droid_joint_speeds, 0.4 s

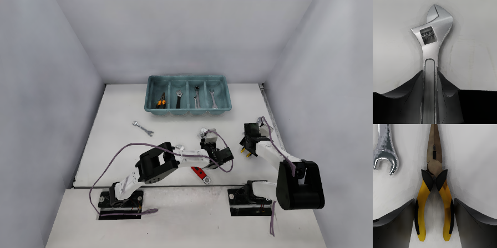R joints 0 75 30 -17 29 39, 251 -366 23, 41 -48 -77, -72 -69 4, 57. L joints -73 132 92 -28 -59 -64, 267 -111 19, 88 8 -48, 7 -100 -3, 21. Camera -109 9 852, 53 -2 -85, -2 -100 1

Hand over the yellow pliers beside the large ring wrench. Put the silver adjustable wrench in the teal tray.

[-0.15, -0.33, 0.35, -0.54, -0.28, -0.13, 0.83, 0.05, -0.16, 0.23, -0.37, 0.13, 0.09, 1.00]
